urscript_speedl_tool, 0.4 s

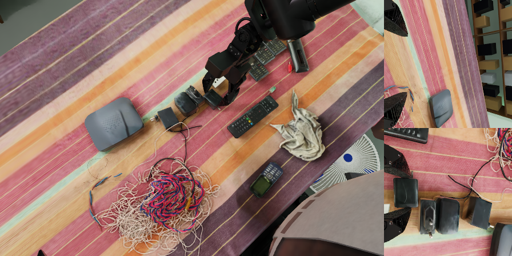R 67 747 291, -32 90 -30, -69 0 72, 54. L -347 551 -121, -27 60 75, 94 1 33, 92. Camera 771, 0 97 25, 100 0 0

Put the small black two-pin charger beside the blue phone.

speedl(in_tool([0.018, -0.001, -0.041, 0.00, 0.00, -0.01]), a=5) # right
rq_move(143) # right
speedl(in_tool([0.000, 0.000, 0.000, 0.00, 0.00, 0.00]), a=5) # left
rq_move(0) # left
